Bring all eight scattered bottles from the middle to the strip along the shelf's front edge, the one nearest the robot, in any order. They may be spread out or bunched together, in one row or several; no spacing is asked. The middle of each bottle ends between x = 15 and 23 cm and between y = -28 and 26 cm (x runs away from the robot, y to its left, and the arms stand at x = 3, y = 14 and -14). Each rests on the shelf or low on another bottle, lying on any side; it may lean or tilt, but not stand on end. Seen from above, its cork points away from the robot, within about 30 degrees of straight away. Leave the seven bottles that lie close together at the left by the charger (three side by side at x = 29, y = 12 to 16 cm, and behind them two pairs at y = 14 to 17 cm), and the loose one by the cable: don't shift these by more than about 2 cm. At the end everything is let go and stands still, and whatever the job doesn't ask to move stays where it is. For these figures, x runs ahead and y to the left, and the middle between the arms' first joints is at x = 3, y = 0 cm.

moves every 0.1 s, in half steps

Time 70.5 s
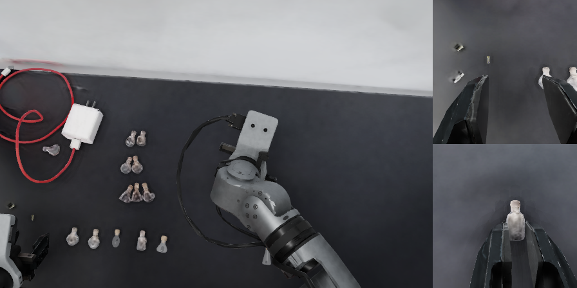C573 R516682304522581554594497466014e535633244 L426673269506579561600499492045e418614200

R514458397504480504490
R517468382504476506490
R519474378506476506490
R519482380506476506490
R519486382506478506490
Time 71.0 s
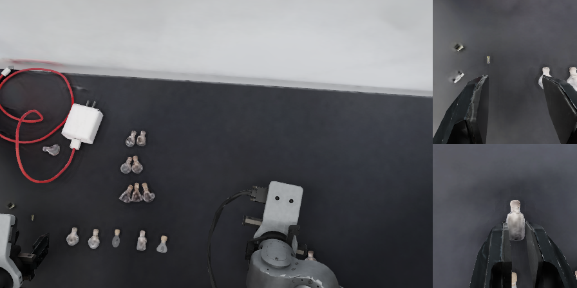C573 R524680276514582555598497481014e552635222 L426673269506579561600499492045e418614200

R520492398508482505490
R517500410508484505490
R511512435508488503490
R509522453506490504490
R502526478504494502490
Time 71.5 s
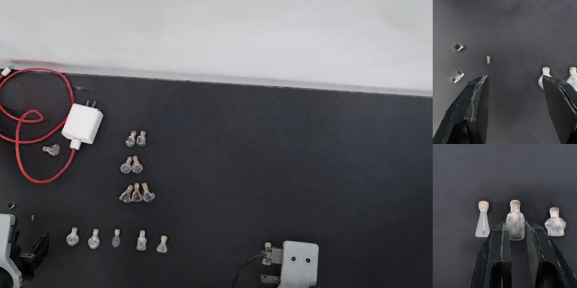C573 R527682259506581558600500490014e560629206 L426673269506579561600499492045e418614200

R505530488
R502520496
R502510496
R502500496500500500514
R502496496500502502513
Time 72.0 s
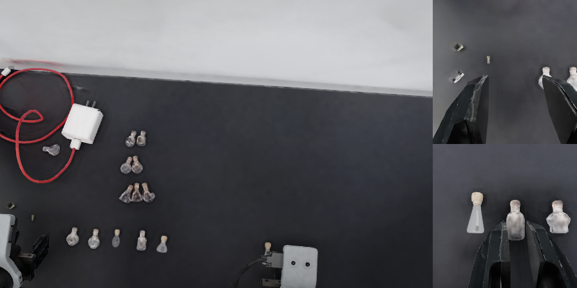C573 R528686258506581559600499491020e559630205 L426673269506579561600499492045e418614200

R502496496502502502510
R502498496
hold
R502500496
R502500494
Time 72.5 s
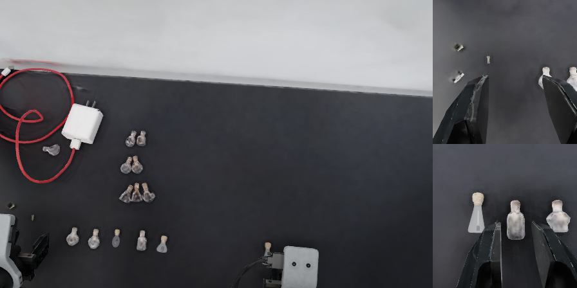C573 R528686258506580559600500491026e559629205 L426673269506579561600499492045e418614200

hold
hold
hold
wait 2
R502480500
R502462500
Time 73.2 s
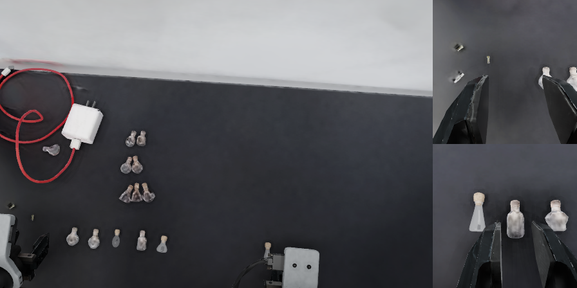C573 R528684258505580560600500491026e560627204 L426673269506579561600499492045e418614200

R528444500498500500508
R552438498498500502508
R578450500500500502516
R583464504502500504513
R575478510504502504507
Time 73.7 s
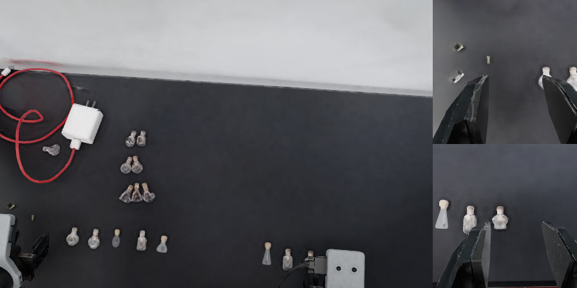C573 R542674256506581559600498493044e570614203 L426673269506579561600499492045e418614200

R565484513506504504500
R539492511506504504500
R521496508
R507498508
R508500505
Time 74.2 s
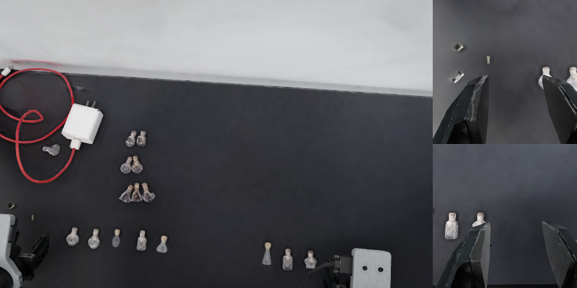C573 R548673257505579561600500492044e572608202 L426673269506579561600499492045e418614200

R508500503
R508500503
R504500504
hold
hold
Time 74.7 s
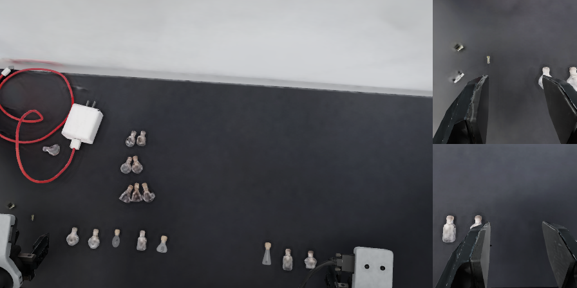C573 R549673258506579561600500491044e572608203 L426673269506579561600499492045e418614200

hold
hold
hold
hold
hold
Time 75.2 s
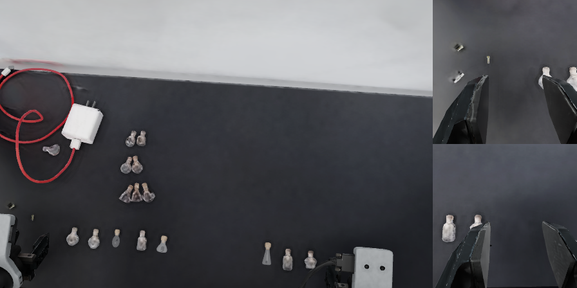C573 R549673258506579561600500491044e572608203 L426673269506579561600499492045e418614200

hold
hold
hold
hold
hold
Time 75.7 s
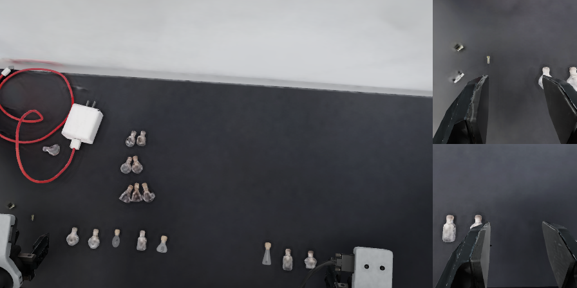C573 R549673258506579561600500491044e572608203 L426673269506579561600499492045e418614200

hold
hold
